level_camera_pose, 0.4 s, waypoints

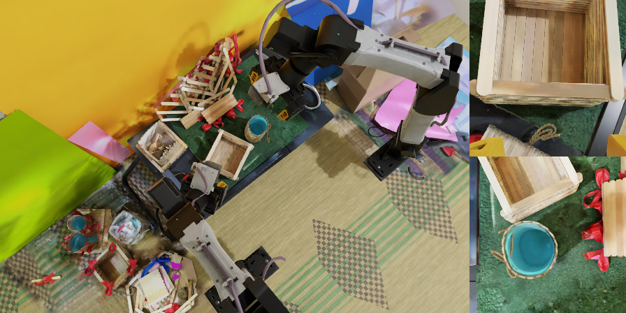R 85 764 359, -44 88 -19, -61 -14 78, 94. L -65 894 174, 34 70 63, 91 -7 -41, 48. Camera 1184, 0 96 26, 100 0 0
R521691340456588481439486578094 L484724294534570563591493459048

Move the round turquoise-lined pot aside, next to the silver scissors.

R517719334491599509451487586094 L484723294534569564591494459047
